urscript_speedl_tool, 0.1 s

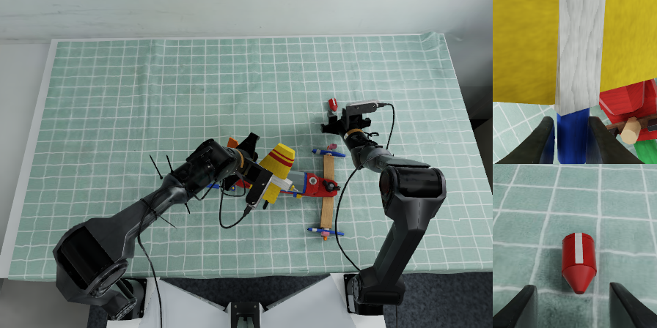R 283 895 510, -13 51 85, 99 -1 15, 40. L 9 769 296, 28 90 33, -48 43 -76, 17. Camera 928, 0 93 36, 100 0 0

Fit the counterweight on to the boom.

speedl(in_tool([-0.002, -0.002, 0.006, 0.00, 0.00, 0.00]), a=5) # right
rq_move(155) # right
speedl(in_tool([0.000, 0.000, 0.000, 0.00, 0.00, 0.00]), a=5) # left
rq_move(246) # left
